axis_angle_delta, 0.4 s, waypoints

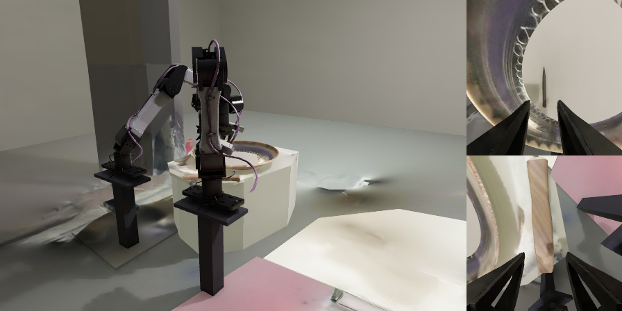R 161 -67 70, 0 0 -100, -88 -48 0, 60. L 441 79 66, 3 -1 -100, -44 -90 0, 39. Camera -694 -806 455, 77 56 -30, 59 -81 0

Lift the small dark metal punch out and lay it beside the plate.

right position: 1.7 -3.2 2.5; rotation: -0.04 0.04 -1.00 9.3; gripper: 6.1
left position: -0.6 0.0 -0.2; rotation: 0.46 0.87 0.17 2.5; gripper: 3.8
